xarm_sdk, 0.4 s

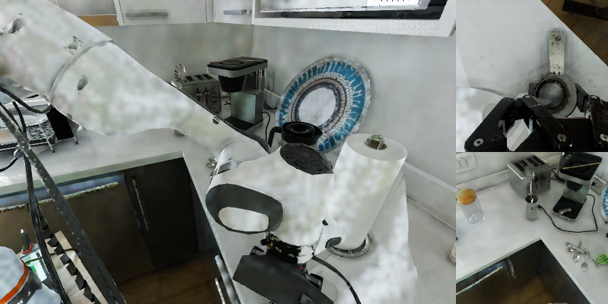R 400 -469 24, 0 0 -100, -20 98 0, 55. Camera 147 -557 527, 63 57 -53, 66 -75 -1
arm.set_servo_cartesian([399.7, -469.5, 23.6, -179.8, 0.1, -168.6])
arm.set_gripper_position(539)

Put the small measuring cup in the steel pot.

arm.set_servo_cartesian([397.8, -465.9, 26.9, -180.0, -0.1, -168.6])
arm.set_gripper_position(146)
